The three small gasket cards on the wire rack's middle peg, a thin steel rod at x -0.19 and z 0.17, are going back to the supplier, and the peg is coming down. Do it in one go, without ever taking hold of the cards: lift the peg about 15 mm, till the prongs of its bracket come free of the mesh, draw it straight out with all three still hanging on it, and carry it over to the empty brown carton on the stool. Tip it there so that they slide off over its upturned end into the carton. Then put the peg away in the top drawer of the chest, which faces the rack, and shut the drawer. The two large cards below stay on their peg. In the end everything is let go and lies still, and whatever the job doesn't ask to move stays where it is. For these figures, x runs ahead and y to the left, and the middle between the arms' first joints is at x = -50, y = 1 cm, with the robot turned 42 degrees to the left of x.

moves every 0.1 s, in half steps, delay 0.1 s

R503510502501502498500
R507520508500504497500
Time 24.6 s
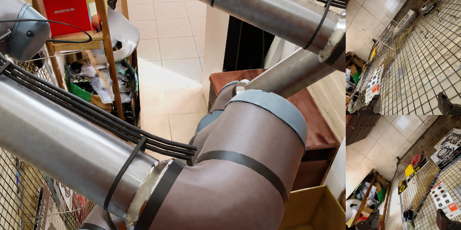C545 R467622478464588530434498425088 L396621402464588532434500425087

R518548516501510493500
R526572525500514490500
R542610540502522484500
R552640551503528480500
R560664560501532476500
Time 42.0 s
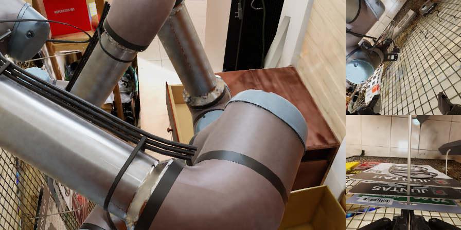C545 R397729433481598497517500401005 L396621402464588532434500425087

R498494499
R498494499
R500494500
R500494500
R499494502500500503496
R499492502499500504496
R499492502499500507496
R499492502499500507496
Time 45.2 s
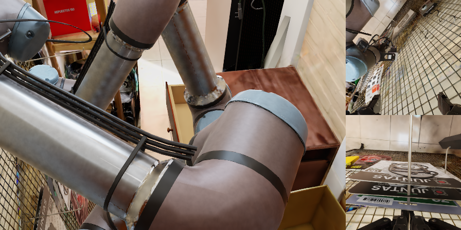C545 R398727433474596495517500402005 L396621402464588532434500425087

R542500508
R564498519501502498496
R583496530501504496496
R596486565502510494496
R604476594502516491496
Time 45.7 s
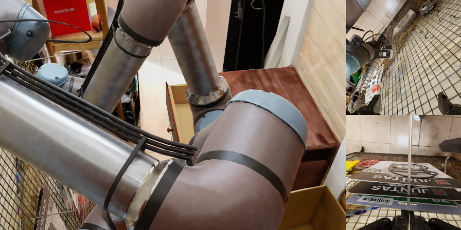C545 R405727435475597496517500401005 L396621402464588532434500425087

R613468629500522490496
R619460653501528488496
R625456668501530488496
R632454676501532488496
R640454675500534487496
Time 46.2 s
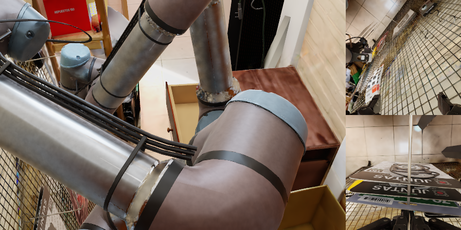C545 R422722454479598499505500400005 L396621402464588532434500425087

R647454673499534489496
R656456665499534489496
R665458656499534492496
R676460645499534492496
R683462635498534493496
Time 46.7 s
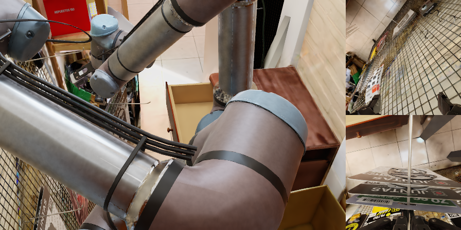C545 R444715480486599502487500401005 L396621402464588532434500425087

R692466622499534494496
R700470611499534494496
R707474596498534496496
R713478585498532496496
R718482571500532497496
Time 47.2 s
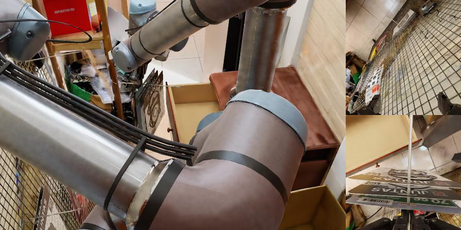C545 R473710499489599504470500405005 L396621402464588532434500425087

R723486559500530497496
R726490549498530499496
R729492542500528500496
R730492537500528500496
R729492534500528500496
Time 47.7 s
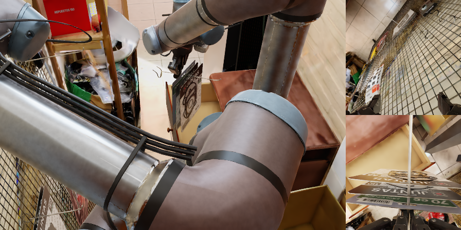C545 R506708508491599505455500411005 L396621402464588532434500425087

R729492532500528500496
R729494532500528500496
R731496523500528500496
R730496517500530500496
R731498503500530500496
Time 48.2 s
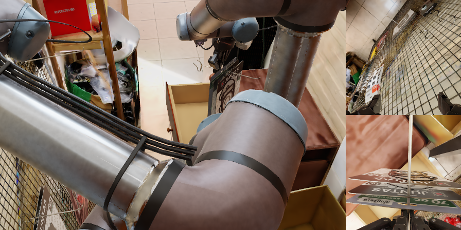C545 R541707513492599506443500418005 L396621402464588532434500425087

R731498493500532500496
R729502470500532500496
R725504452500532500496
R714506421500532500496
R702510397500532500496
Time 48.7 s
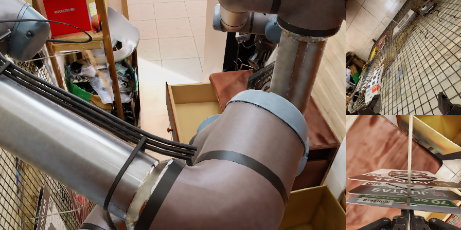C545 R575706511493599508430500429005 L396621402464588532434500425087

R675512363499532502496
R652516337499530502496
R618520313499528502496
R590522296500526500496
R568528286500524500496
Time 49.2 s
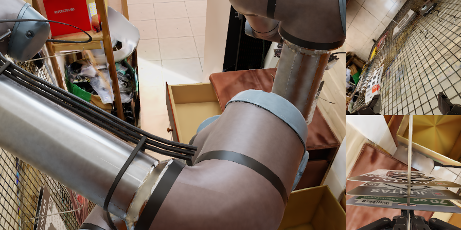C545 R601708490494599508419500441005 L396621402464588532434500425087

R551532281500522500496
R538542279502522501496
R528552278504520501496
R516564281506520502496
R507572282506518502496
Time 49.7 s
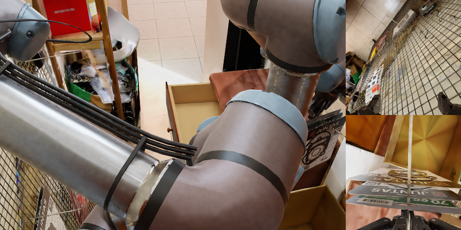C545 R609714458494599510413500451005 L396621402464588532434500425087

R494582290508518503496
R486590297508516503496
R477592318508514503496
R474590335508512503496
R473580365508510503496
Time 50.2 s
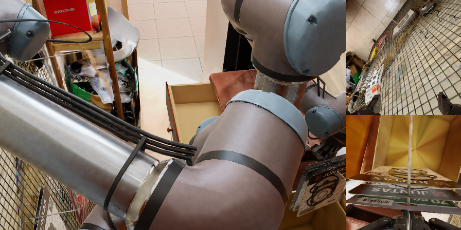C545 R609726427494599514409500459005 L396621402464588532434500425087

R475570389508508503496
R478554417506506502496
R484542439503506502496
R490526461
R494516478
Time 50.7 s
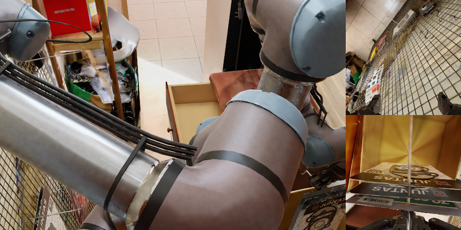C545 R606735411493598517407500463005 L396621402464588532434500425087

R496510489
R496506495
R497504498
R498502499
hold
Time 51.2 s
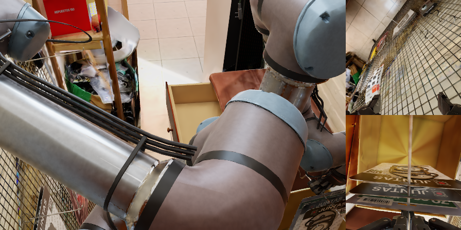C545 R606737409493598518407500464005 L396621402464588532434500425087

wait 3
R500506500503500500496
R500512500504500501496
R501528498512500504496
R501542498518500506496
R503564500527500511496
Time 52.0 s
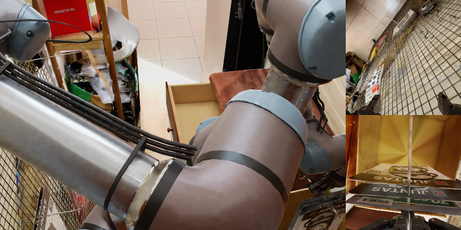C545 R605739408492598520407500464005 L396621402464588532434500425087

R503582500534500511496
R503600500542500515496
R502612497548500517496
R502608497551500519496
R502600497552500521496
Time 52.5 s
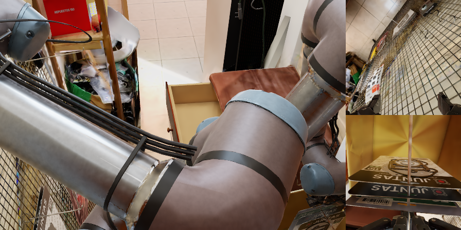C545 R605753408484591539407499463005 L396621402464588532434500425087

R504576495555500520496
R501556496555500520496
R504532495557500521496
R504516495557502521496
R505504494557502521496
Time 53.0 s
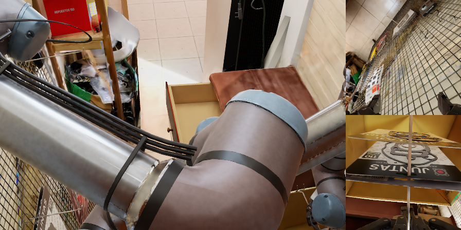C545 R605762408475576561407500463005 L396621402464588532434500425087

R505496494557502521496
R505492494557502521496
R506490492557502521496
R506488489554500522496
R507486488551500519496
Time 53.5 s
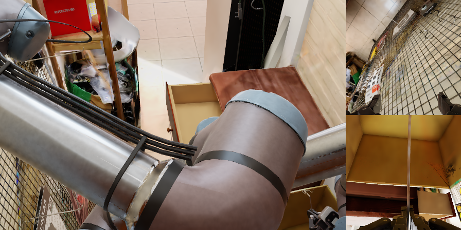C545 R606762407468551580407500463005 L396621402464588532434500425087

R508484483546500518496
R508482483545502517496
R509482482542502518496
R509482482540502516496
R509482482536500515496
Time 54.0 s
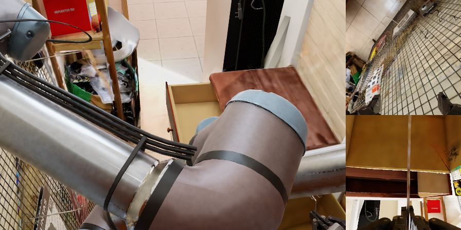C545 R607760405464527589407500463005 L396621402464588532434500425087

R508484483533500513496
R507486485527500511496
R506490489521500509496
R503492492513500505496
R502496497508500503496
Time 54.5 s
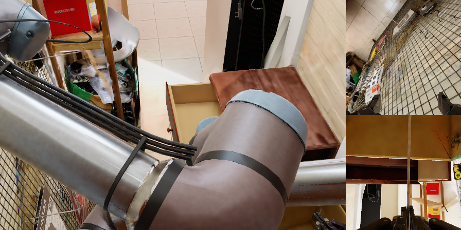C545 R608758402463510592407500463005 L396621402464588532434500425087

hold
hold
hold
hold
hold
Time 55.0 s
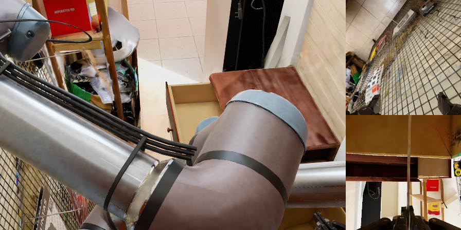C545 R608758402463507593407500463005 L396621402464588532434500425087

hold
R500496503497500498496
R498490506492500497496
R498478516482502494496
R498466526473502489496
R498450539460504484496
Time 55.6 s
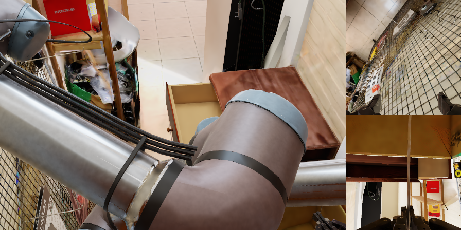C545 R608757403464510593407500463005 L396621402464588532434500425087

R497438549449504481496
R497428556440504476496
R496420560436504475496
R493420568434506474496
R492422572433506473496
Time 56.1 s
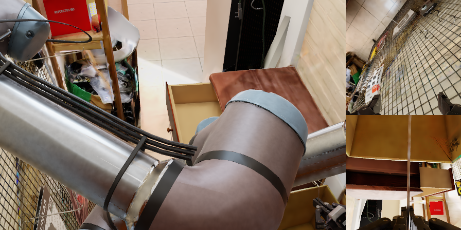C545 R607748410467538587406499465005 L396621402464588532434500425087

R488430587431508474496
R485436597431510474496
R479448615431510474496
R475456630433512476496
R469470651433514476496
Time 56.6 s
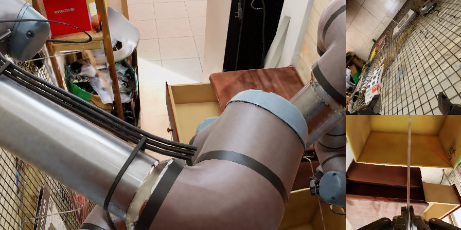C545 R605738423476570567405498468005 L396621402464588532434500425087

R465480668433516476496
R457492685437516476496
R452500696439516478496
R439506701445516480496
R427510704448516482496
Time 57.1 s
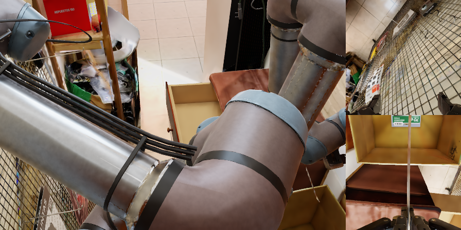C545 R599737449487591538403497475005 L396621402464588532434500425087

R412514700455514486496
R397516697460514486496
R382520690467512490496
R371522681473510492496
R358524673479508494496
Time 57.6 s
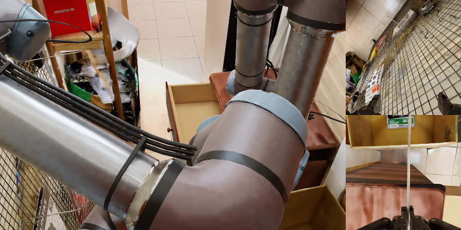C545 R586739478496599516402499482005 L396621402464588532434500425087

R349526664487506495496
R340526657491506495496
R335528650494504498496
R332528648498504499496
R328528645
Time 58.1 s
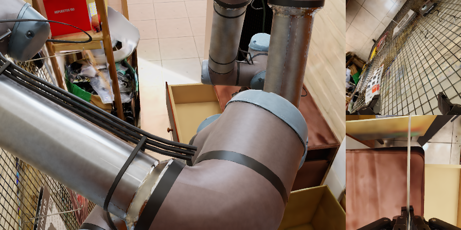C545 R564743503499600509401500486005 L396621402464588532434500425087

R327532644500504500496
R328534642
R341564632
R353592621500504500496
R387636592
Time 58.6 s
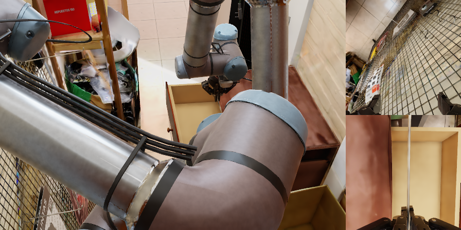C545 R539749525499600508401500487005 L396621402464588532434500425087

R418670566
R451696540
R474710520
R485706509
R493698502
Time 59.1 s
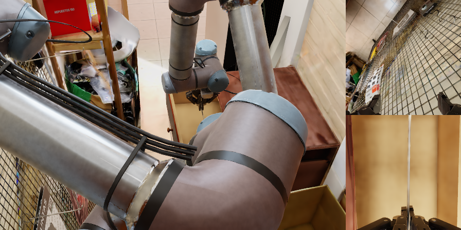C545 R528774535499600508401500488005 L396621402464588532434500425087

R497666500
R498636499
R498600499
R500572500
R499552502
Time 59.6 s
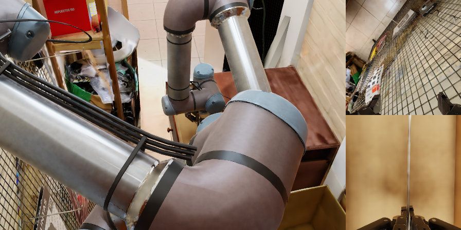C545 R527798535499600508401500488005 L396621402464588532434500425087

R499538502
R499526502
R499516502
R499508502
hold
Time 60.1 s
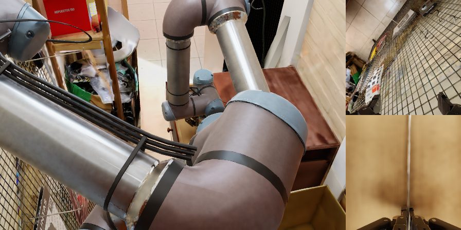C545 R527804535499600508401500488005 L396621402464588532434500425087

hold
hold
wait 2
R500500500500500500522
R500500500500500500522
R500500500500500500522
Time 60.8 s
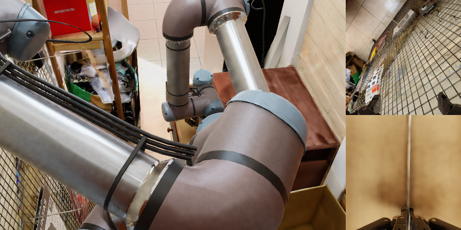C545 R527804535499600508401500489005 L396621402464588532434500425087

R500500500500500500522
R500500500500500500511
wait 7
R500488497
R500478497
R499446492
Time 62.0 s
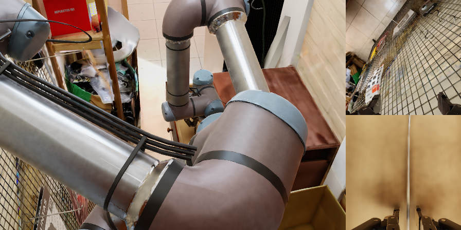C545 R527804535499600508401500489027 L396621402464588532434500425087

R496414489498500499500
R494372482496500499500
R492340478
R475318473494500495500
R458308470493500489500
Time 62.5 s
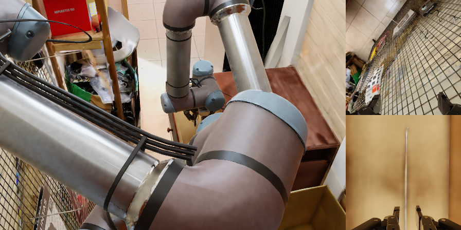C545 R526790533499600507401500489027 L396621402464588532434500425087

R413338468495502474489
R372374469496502459489
R337420469499502446480
R311454472501502437480
R316506476503500434482
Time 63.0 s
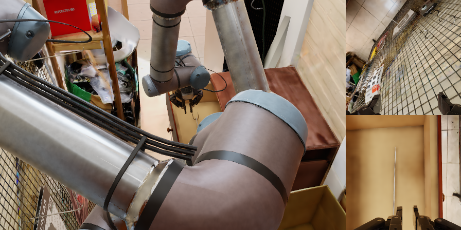C545 R512769528515599504402515489017 L396621402464588532434500425087

R326548479504500432485
R371604483505500438492
R414646486506500444494
R453658492504500455500
R482656494505500464500
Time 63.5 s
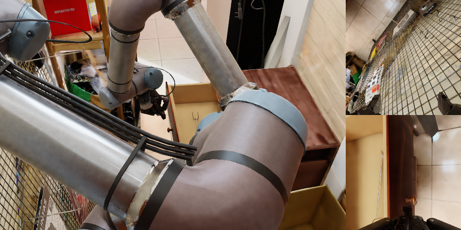C545 R489778526546589505412546490000 L396621402464588532434500425087

R501626496503500477500
R512596497502500484500
R513562500502500491500
R510536500
R504518501
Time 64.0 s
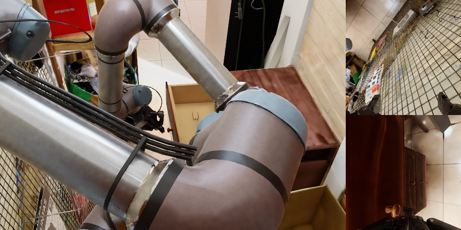C545 R489795525557582506418557491000 L396621402464588532434500425087

R503510500
R500504500
hold
hold
hold
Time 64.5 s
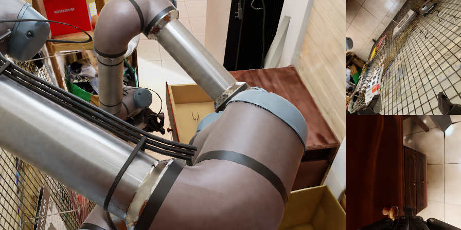C545 R489797525557582507419558491000 L396621402464588532434500425087

hold
R507500501
R514500501
R530500503
R548500504
R571500507
R588498510
R608498511
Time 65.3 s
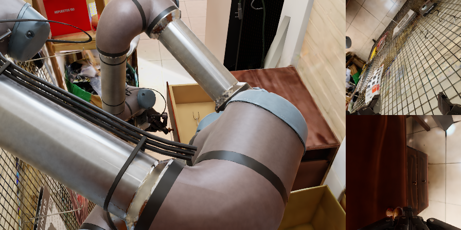C545 R494797526557582507419558491000 L396621402464588532434500425087

R619498514
R626498514
R630498515
R631498514
R633500512
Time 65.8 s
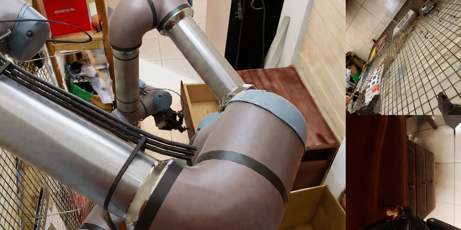C545 R511797528557582507419558491000 L396621402464588532434500425087

R633500512
R633500512
R627500510
R619500509
R601500507
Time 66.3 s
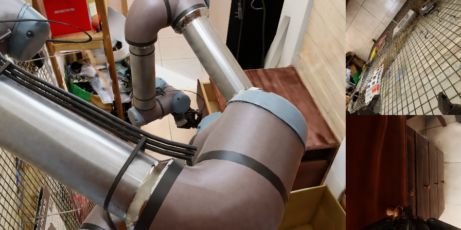C545 R530797530557582507419558491000 L396621402464588532434500425087

R582500506
R560500504
R542500502
R530500501
R523500500
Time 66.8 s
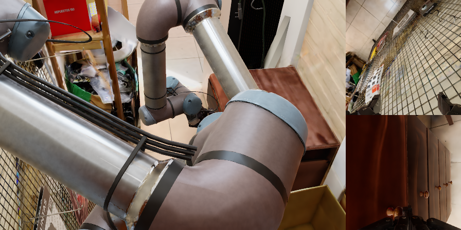C545 R541797531557582507419558491000 L396621402464588532434500425087

R516500499
R511500499
R508500499
R507500498
R504500498
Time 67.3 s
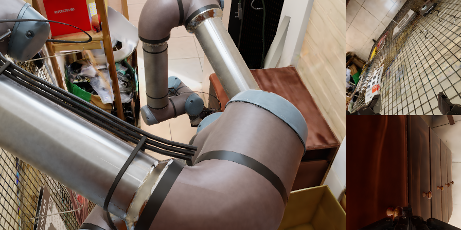C545 R543797532557582507419558491000 L396621402464588532434500425087

hold
hold
hold
R491492498500500500514
R484486498500500500511
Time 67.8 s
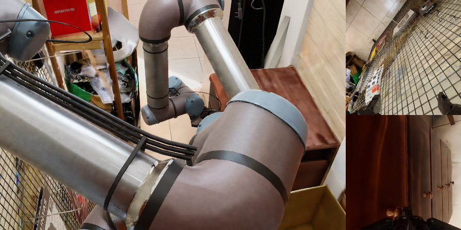C545 R544797532557582507419558491000 L396621402464588532434500425087

R459466494500500500540
R434448494500500500540
R417432493500500500540
R401426491499500502540
R412434492500500500540
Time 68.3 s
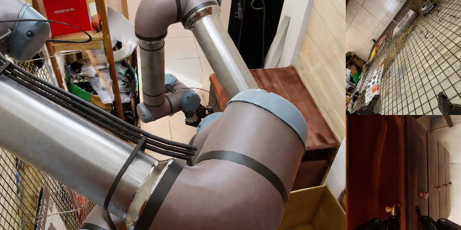C545 R538792530558582506419558491033 L396621402464588532434500425087

R425444492500500500540
R448462495500500500540
R466476499502500501536
R480486500502500501526
R486492502502500501512
